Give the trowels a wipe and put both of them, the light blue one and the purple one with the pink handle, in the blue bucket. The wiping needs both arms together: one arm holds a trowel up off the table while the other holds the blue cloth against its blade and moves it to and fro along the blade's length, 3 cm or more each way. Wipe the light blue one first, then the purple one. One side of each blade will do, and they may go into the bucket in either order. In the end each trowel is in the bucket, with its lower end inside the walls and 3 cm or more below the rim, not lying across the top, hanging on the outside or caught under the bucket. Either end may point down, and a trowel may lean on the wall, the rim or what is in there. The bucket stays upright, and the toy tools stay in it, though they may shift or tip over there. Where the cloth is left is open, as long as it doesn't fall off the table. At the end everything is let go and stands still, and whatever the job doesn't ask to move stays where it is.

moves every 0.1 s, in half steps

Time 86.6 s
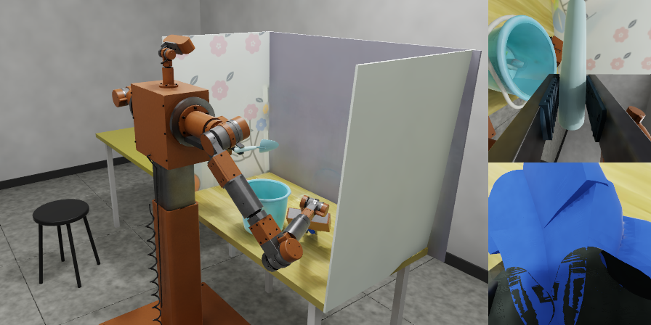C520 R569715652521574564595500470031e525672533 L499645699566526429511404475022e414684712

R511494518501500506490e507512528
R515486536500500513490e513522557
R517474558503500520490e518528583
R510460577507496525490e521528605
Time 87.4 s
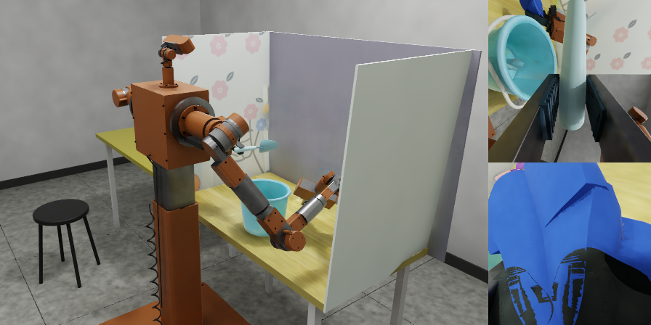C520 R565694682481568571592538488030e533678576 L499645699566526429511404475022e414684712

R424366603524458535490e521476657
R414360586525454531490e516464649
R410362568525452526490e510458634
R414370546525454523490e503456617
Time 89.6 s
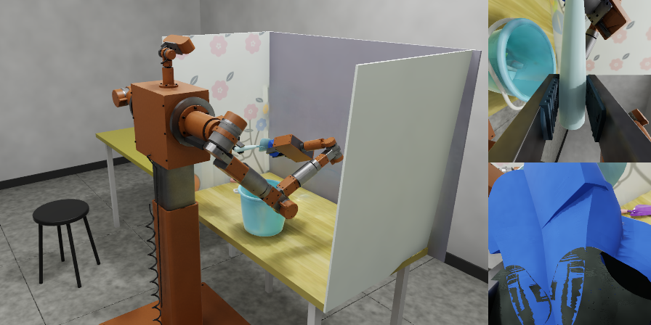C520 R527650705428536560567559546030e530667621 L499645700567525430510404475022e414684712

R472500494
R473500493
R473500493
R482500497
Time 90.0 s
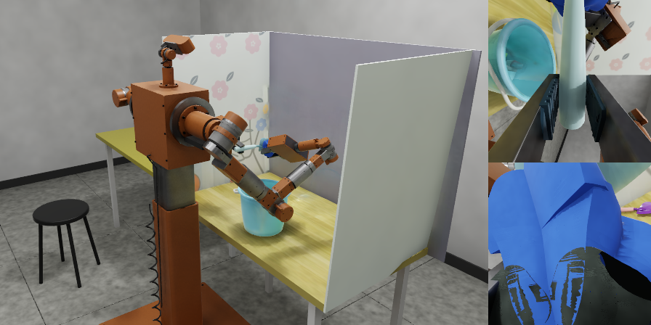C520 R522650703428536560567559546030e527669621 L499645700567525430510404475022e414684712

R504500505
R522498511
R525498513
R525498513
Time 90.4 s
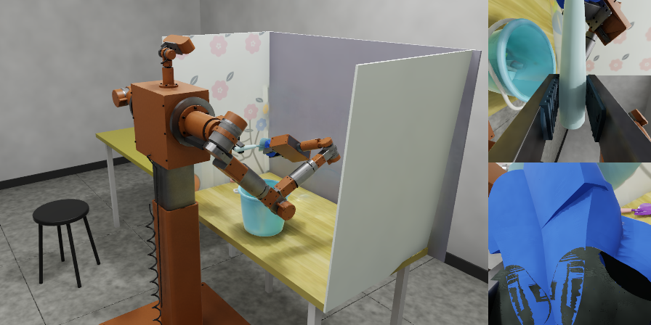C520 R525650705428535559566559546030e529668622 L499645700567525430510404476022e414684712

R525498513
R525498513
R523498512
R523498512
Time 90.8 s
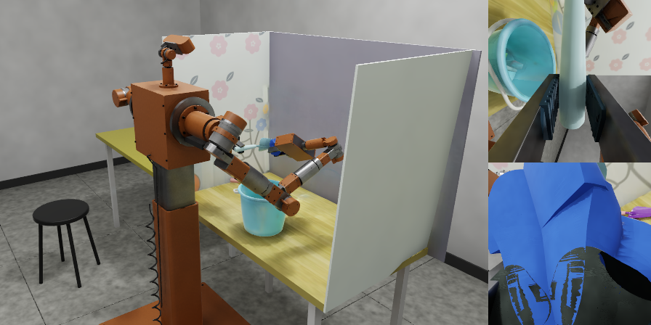C520 R531650708428535559566559546030e532665623 L499645700567525430510404475022e414684712

R517500508
R494500498
R478498493
R473498493
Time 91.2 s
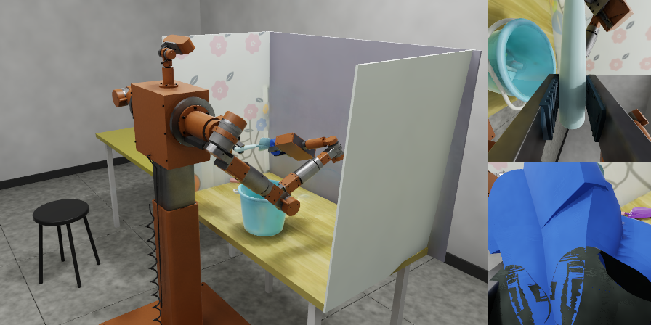C520 R530649708428536560567559545030e532665623 L499645700567525430510404475022e414684712

R473500493
R472502491
R472500491
R474500491
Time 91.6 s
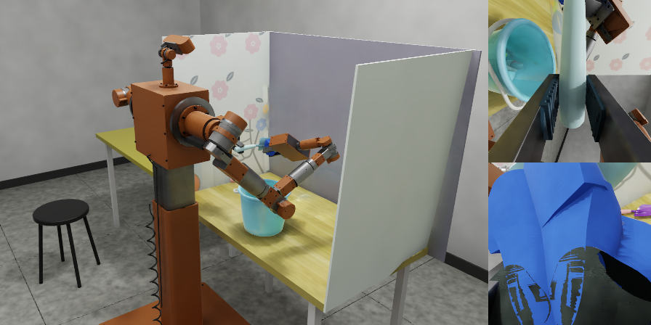C520 R524649706428536559567559545030e528668622 L499645700567525430510404475022e414684712

R474500491
R484500495
R502500504
R513500510
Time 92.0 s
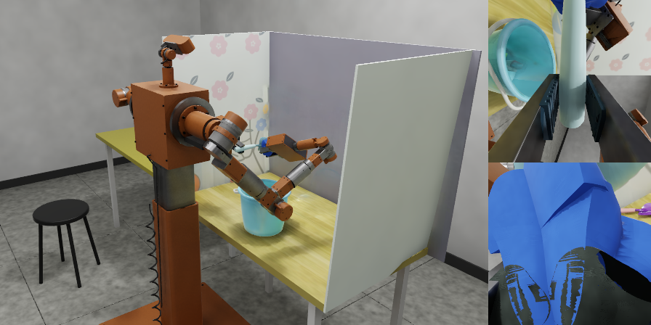C520 R522650705428535559566559546030e526669622 L499645700567525430510404475022e414684712

R517498510
R517498510
R513498510
R511498508
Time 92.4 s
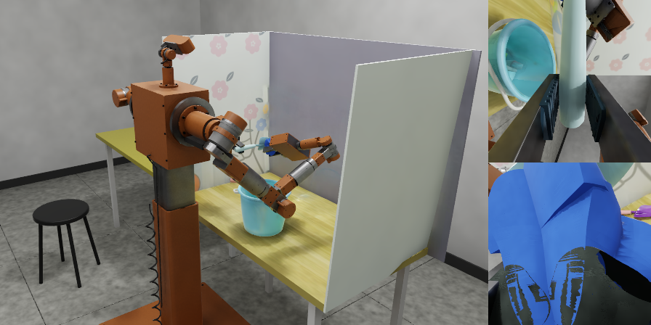C520 R525649707428535559566559546030e529667623 L499645700567525430510404475022e414684712

R510498507
R510498507
R511500506
R509500504
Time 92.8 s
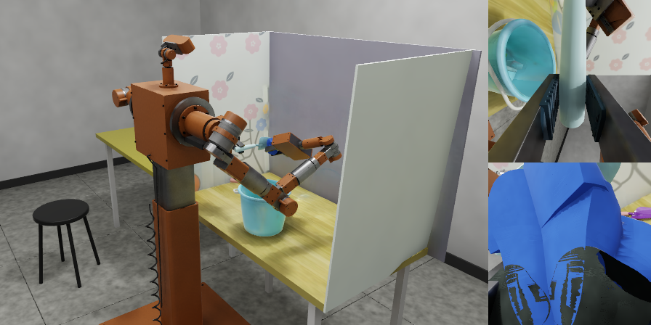C520 R527649709428535559566559546030e530666624 L499645700567525430510404475022e414684712

R506498505
R506498505
R506500505
R508500506
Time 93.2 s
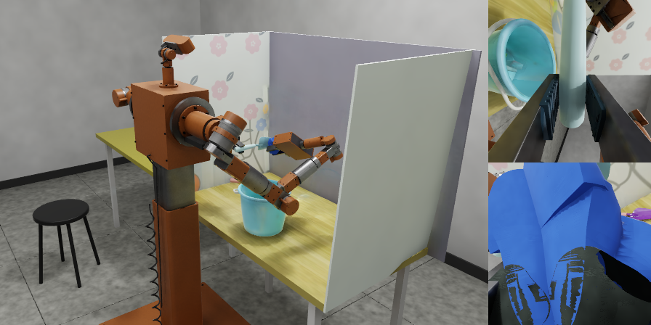C520 R529649710428535559566559546030e532665624 L499645700567525430510404475022e414684712

R508500506
R506498505
R506498505
R508500503
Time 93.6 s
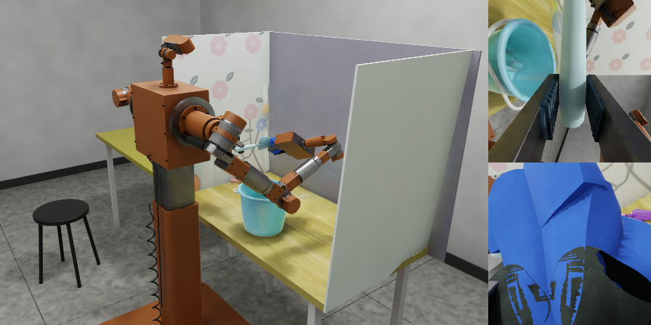C520 R530649711428535559566559546030e533664625 L499645700567525430510404475022e414684712

R508500503
R505498504
hold
hold
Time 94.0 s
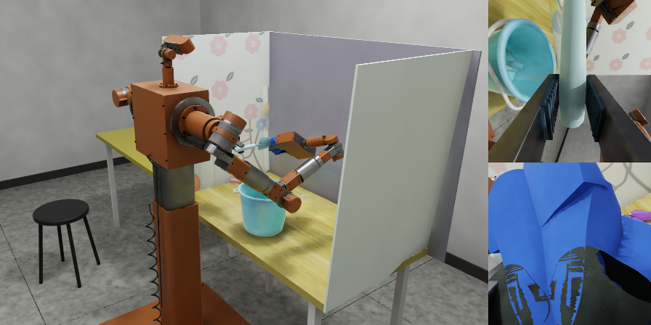C520 R531649711428535559567559546030e535663624 L499645700567525430510404475022e414684712

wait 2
R542492477509506484490e523500475
R615470429526516452490e562500429
R626464414525518446490e569498417
R562482454510510473490e535498456
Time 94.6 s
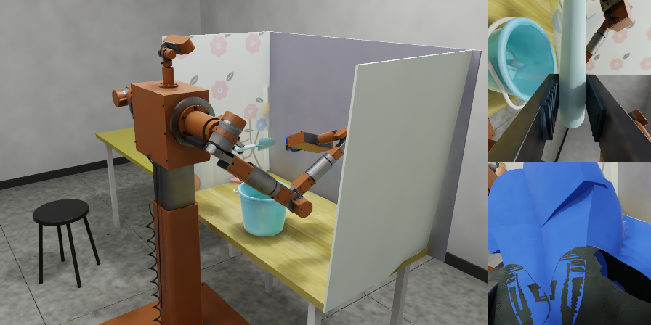C520 R549643699444544571583532546030e543663614 L498645700567525430510404475022e414684712

R513498490
R498500499
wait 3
L504500495498502503490e504498501
L510500483493506510490e512496507
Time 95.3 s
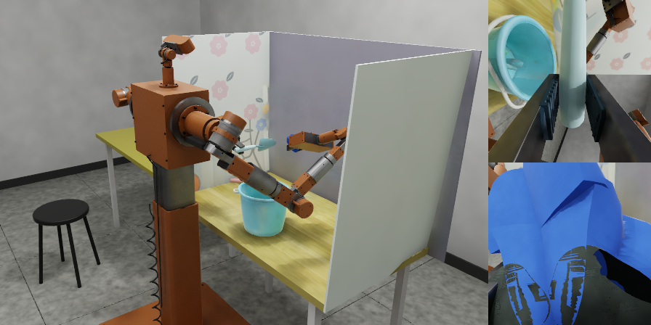C520 R550643699445544571584530545029e544663613 L499645699565526429512404477022e415683713

L517502468488510516490e519494514
L523504452484516525490e527490520
L527506440481520533490e540486527
L527510433480524540490e545482531
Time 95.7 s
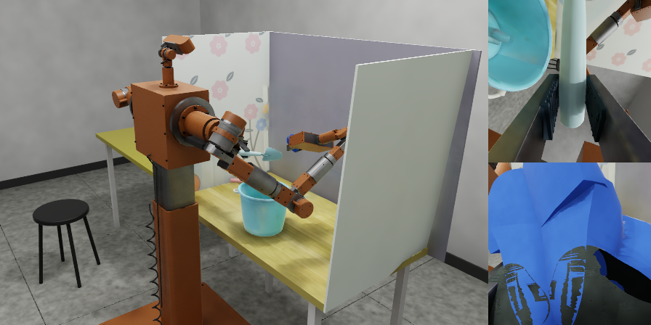C520 R550643699445544571584530545029e544663613 L504646687549528417531406487022e422681718

L524514428480524547490e549478534
L521518428483522557490e551474535
L514520431486522562490e556468539
L511522438492520564490e556464539
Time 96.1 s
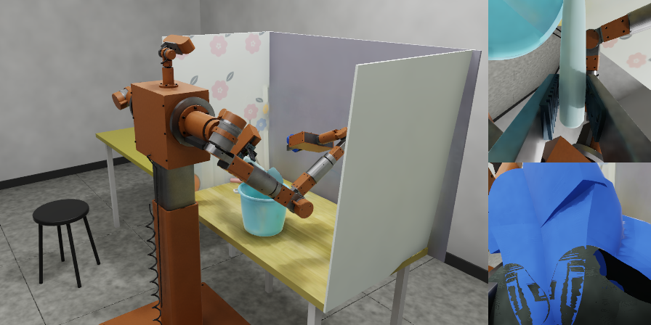C520 R550643699445544571584530545029e544663613 L508650672520531407567427490022e433675725

L506526445496518566490e554462538
L505528454500512564490e549462534
L502528464505508564490e545462531
L500526473507506558490e541462528
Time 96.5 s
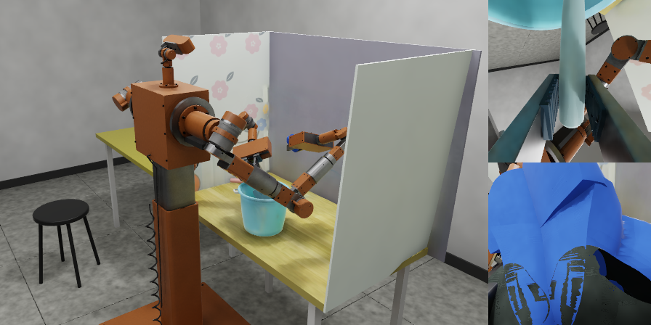C520 R550643699445544571584530545029e544663613 L508656662495535407593468483022e443667732

L501524481507504550490e537466525
L503522490508502543490e529470519
L502514494507500530490e520478513
L501508498505500516490e511488508
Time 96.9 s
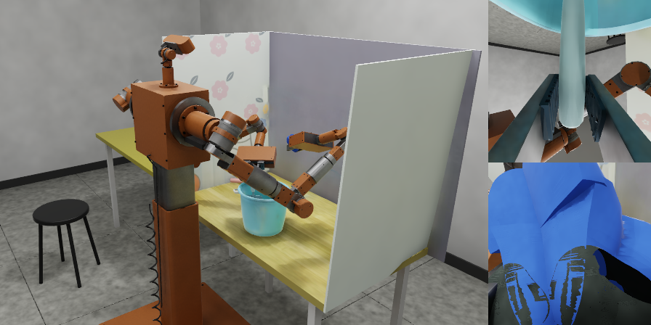C520 R550643699445544571584530545029e544663613 L508661660484537408598496481022e448662736

L500504500501500506490e503496502
hold
hold
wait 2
L500512503502500501506
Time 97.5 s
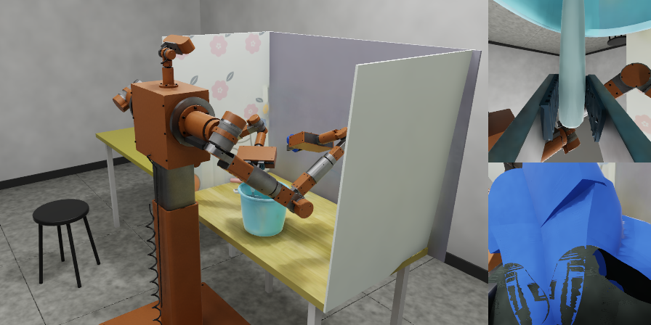C520 R550643699445544571584530545029e544663613 L509661660483537409598497481022e448661736

L500524503
L500526503
L499526504
L499526504
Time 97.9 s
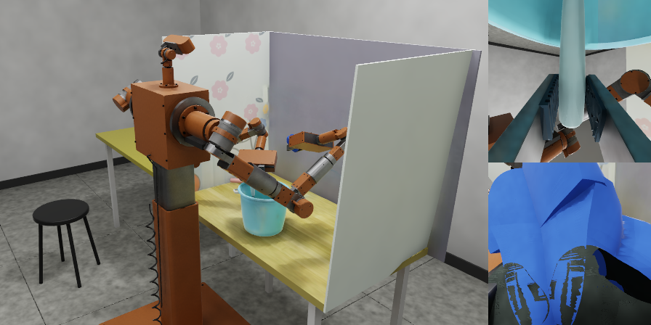C520 R550643699445544571584530545029e544663613 L509666660483537409598497481022e447662736

L499526504
L499528504
L499526504
L500518503
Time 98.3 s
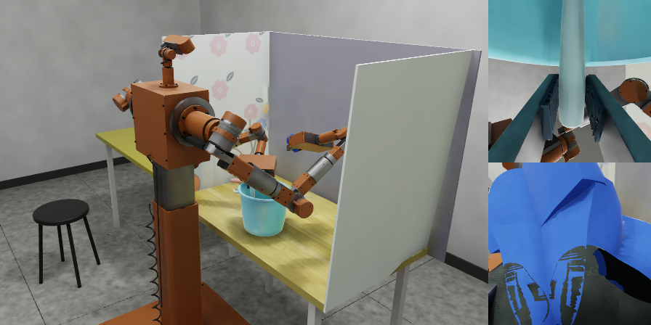C520 R550643699445544571584530545029e544663613 L509671661483538409598497481022e446663736

L499508502500500500531
L500500500498500499531
L500500500500500500522
L500500500500500500510
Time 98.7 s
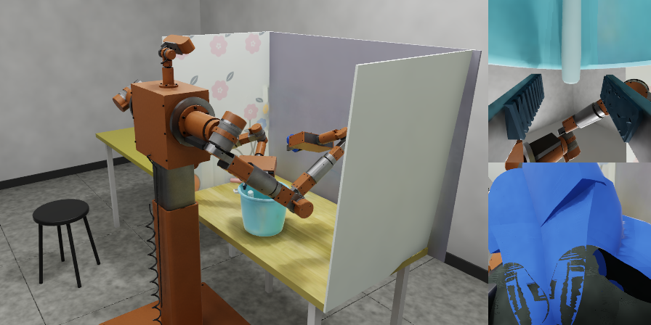C520 R550643699445544571584530545029e544663613 L509672661483537409598497481053e446664736

hold
hold
hold
L501490506
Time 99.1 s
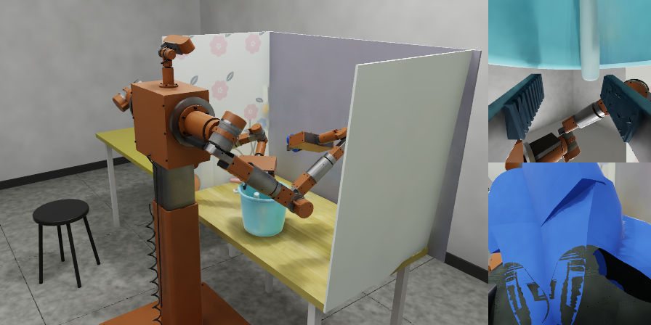C520 R550643699445544571584530545029e544663613 L509672661483537409598497481053e446663737

L501478508
L503474510
L503474512
L503476512
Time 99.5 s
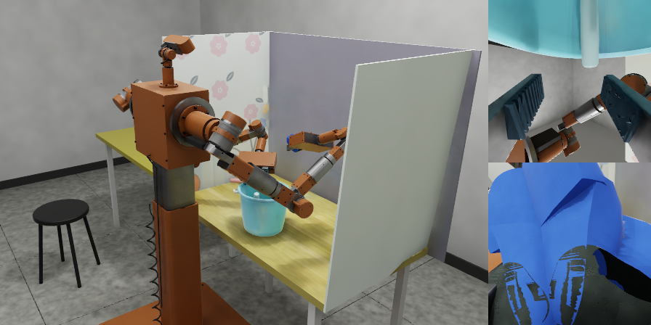C520 R550643699445544571584530545029e544663613 L509667663483537408598497481053e447662738

L502476511
L502474511
L503480510
L502492504
